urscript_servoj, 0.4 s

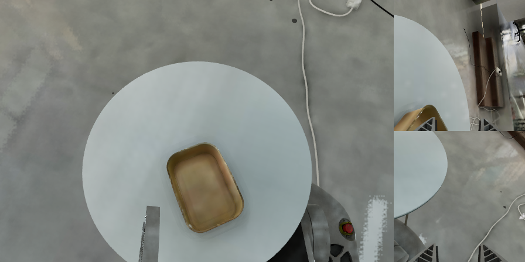R joints -145 -68 64 -164 88 -60 -25, 375 -199 208, 69 24 -68, 58 -75 33, 39. L joints 152 -2 -8 -163 -85 9 30, 371 263 182, 91 4 -42, 42 -22 88, 38. Camera 328 185 705, 35 2 -94, 2 -100 -1
servoj([-2.5339, -1.1811, 1.1125, -2.8689, 1.5274, -1.0438, -0.4278]) # right
rq_move(173) # right
servoj([2.6448, -0.0398, -0.1403, -2.8450, -1.4791, 0.1563, 0.5160]) # left
rq_move(174) # left

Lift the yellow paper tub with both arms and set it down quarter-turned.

servoj([-2.5241, -1.2411, 1.0612, -2.8331, 1.4054, -1.0085, -0.2817]) # right
rq_move(171) # right
servoj([2.6076, -0.0153, -0.1085, -2.8426, -1.3862, 0.1746, 0.5711]) # left
rq_move(171) # left
